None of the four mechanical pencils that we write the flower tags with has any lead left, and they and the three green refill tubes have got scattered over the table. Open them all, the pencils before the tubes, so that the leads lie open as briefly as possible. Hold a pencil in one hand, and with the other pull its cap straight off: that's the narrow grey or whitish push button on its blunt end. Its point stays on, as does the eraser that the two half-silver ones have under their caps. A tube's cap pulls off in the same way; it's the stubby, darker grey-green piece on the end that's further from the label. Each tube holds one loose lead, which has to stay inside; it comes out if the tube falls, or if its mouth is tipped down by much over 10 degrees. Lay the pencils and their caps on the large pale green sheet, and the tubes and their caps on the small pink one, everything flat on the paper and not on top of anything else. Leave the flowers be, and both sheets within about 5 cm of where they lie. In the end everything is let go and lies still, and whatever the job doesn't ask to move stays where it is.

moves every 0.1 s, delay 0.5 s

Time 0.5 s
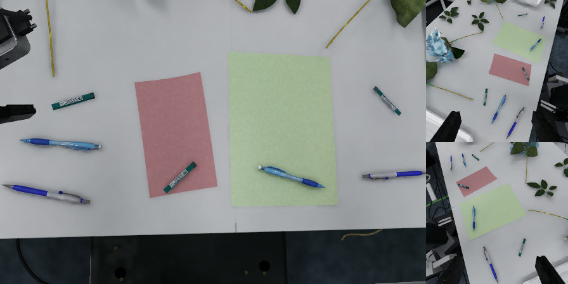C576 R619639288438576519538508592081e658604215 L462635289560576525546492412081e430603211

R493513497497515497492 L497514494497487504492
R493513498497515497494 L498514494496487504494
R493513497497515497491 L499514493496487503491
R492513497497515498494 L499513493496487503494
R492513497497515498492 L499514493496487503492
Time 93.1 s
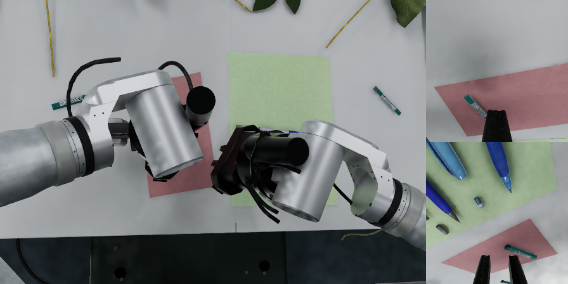C576 R535702276474595514453500412021e611632238 L511703279511599499508500600000e452613252

R492501504 L498501507500510500500e504502501
R491501504 L498501507500509500500
R492501504e496496512 L498502506500506500500
R492500504e497496513 L499502506500504500500
R495501504 L499503506500504500500
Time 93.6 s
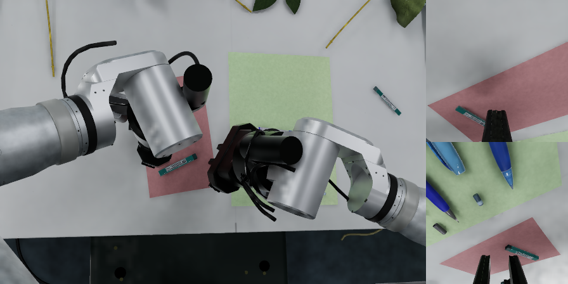C576 R534703277474596514453500412021e610631240 L510704283510599497533499594000e453610256

R496501502 L499502506500503500500
R494501501 L499502504
R494501501 L499503503
R494501501 L499503503
R495500501e498495511 L499502503
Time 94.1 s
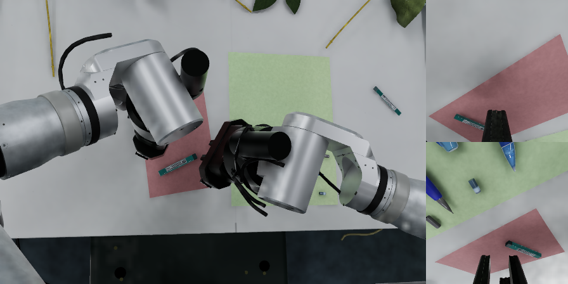C576 R530704279474596514453500412021e607631243 L509705286510599495545500589000e455611257

R495500501e499495512 L499502503501501500500
R498500503 L499502503
R499501502 L499502503
R498501501 L499502503
R497500501 L499501502
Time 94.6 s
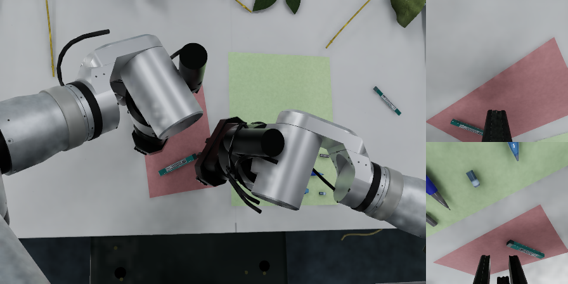C576 R528704279474596514453500412021e605630244 L509706288509599495547500588000e456611258

R496500501 L499502502
R496500501e499495510 L499502502
R496500501e499495511 L499502502
R499500503 L499502503
R499501502 L500502503
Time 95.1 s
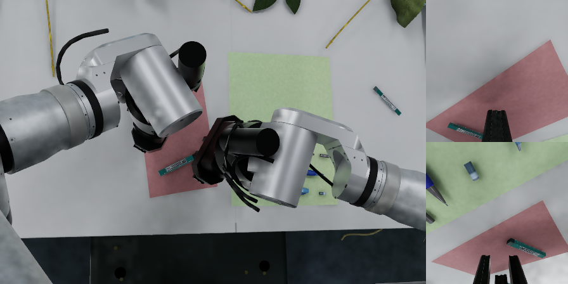C576 R527705280474596514453500412021e604629247 L509706289509599496548499588000e457611258

R498501501 L500501502
R497501500 L500501502
R497500500 L499501502
Re500496507 L499501502
Re500496507
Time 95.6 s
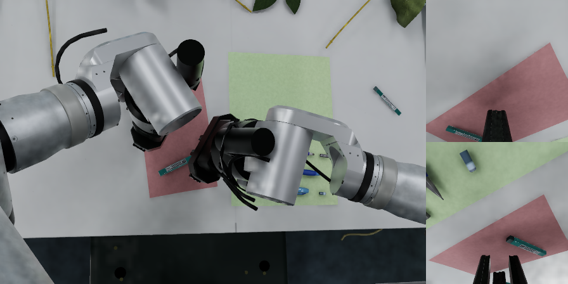C576 R526705281474595514453500412021e603628249 L509707289509599495548499588000e457611259

hold
hold
hold
hold
hold
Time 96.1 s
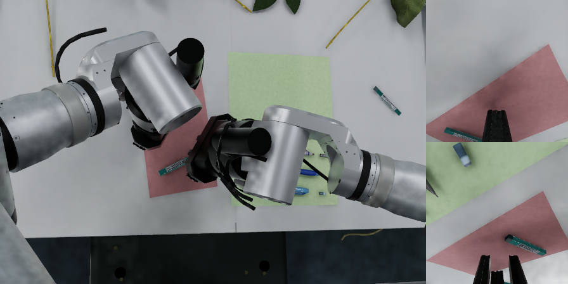C576 R525705281473595514453500412021e602628250 L509708290509599495548500588000e458611259

hold
hold
R503499498 L500494499
R505498496 L500488498
R506499495 L500486498
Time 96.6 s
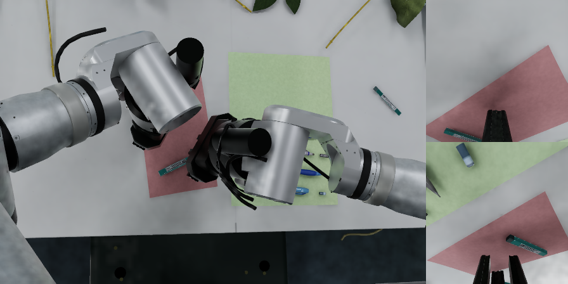C576 R525705281474595514453500412021e603627251 L508708290509599496548499588000e458611259

R506499495 L500489495500497500514
R507498495 L501490491500495500506
R506498495 L500492489500496500500
R507498495 L500494488500492500500
R508497493 L499495488499486501506
R506499495 L500496487499484500511
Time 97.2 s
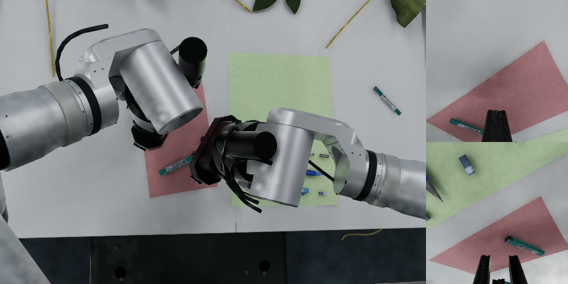C576 R527704280473595514453500412021e605627251 L509704289510599496547499588001e456610259

R503500498 L500497488500483500509
Re501497505 L500499487500483500510
Re501497506 L500500486500483500507e496511482
L500502486499483500506e497513481
L502503486499484499500
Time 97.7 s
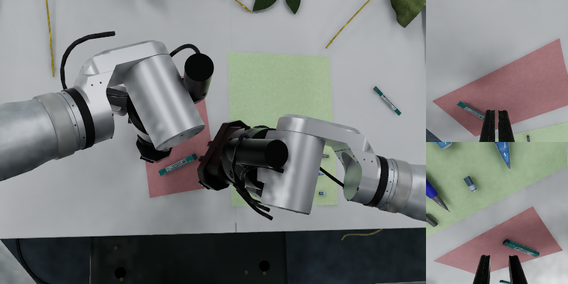C576 R530703277473595514453500412021e608627250 L510700284510599497531500595006e452610256

L502502491500490500500
L501502492499491500500
L501502492499489500500
L500503491500489500500
L501503491500490500500
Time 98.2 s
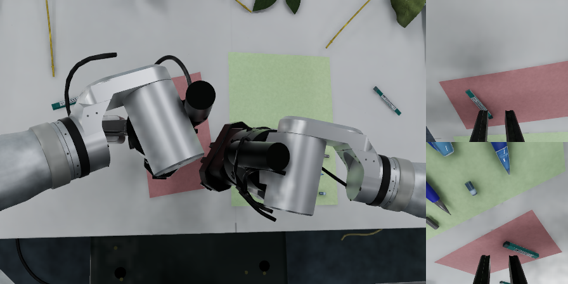C576 R530703277474596514453500412021e609627251 L510699279510599501499499600020e450613249

L501503492499491500500
L501503493500491500500
L501502494500492500500e501507488
L501502493499494500500
L501502494500494500500
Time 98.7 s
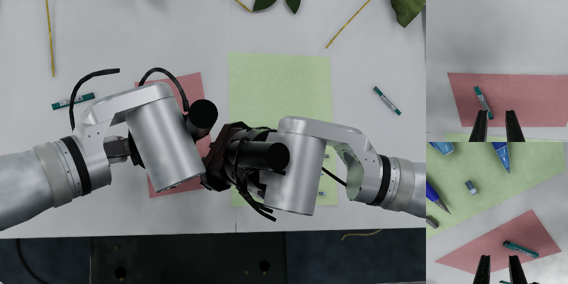C576 R530703277474595514453500412021e609627251 L511701276510599503480499598021e450616245

L500502494500494500500
L500502494499495500500
Re500497505 L500501496500496500500
Re500497506 L500501496500496500500
L500501496500497500500
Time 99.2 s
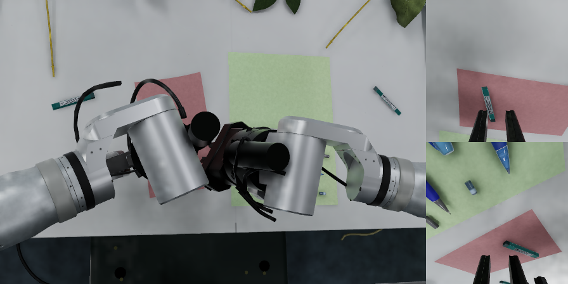C576 R530703277474595514453500412021e609627251 L511702273509599504467499594021e451619240

L500501497500498500500
L500501496
L500502496500498500500
L501502496
L501501496499498500500
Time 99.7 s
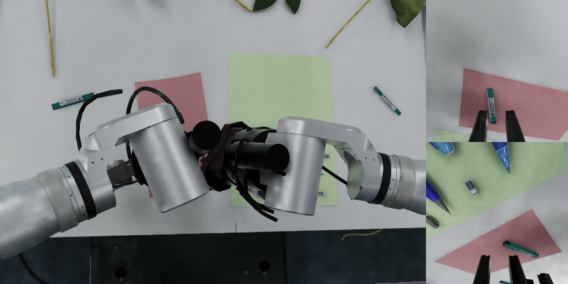C576 R530703277474595514453500412021e609626252 L511702271509599505459499591021e451620238

L500501496
L500502495500498500500
L500502496
L500501495499499499500
L500501497
